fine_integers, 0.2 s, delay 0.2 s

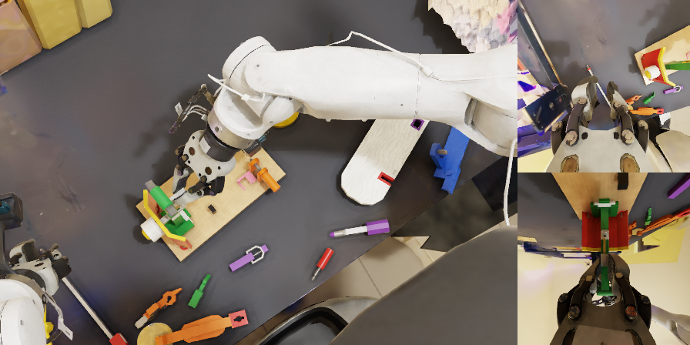R 445 32 135, -8 70 -71, -99 -10 0, 12. L 468 246 177, 47 -17 -87, -35 -94 0, 15. Camera 208 46 1001, 22 -15 -96, -56 -83 0
44474,3200,13502,-18706,16863,7680,1194,46750,24575,17723,29045,-5181,7740,1497

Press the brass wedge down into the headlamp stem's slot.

44414,3197,12456,-18723,16859,7703,0,46748,24569,17720,29043,-5180,7740,1607
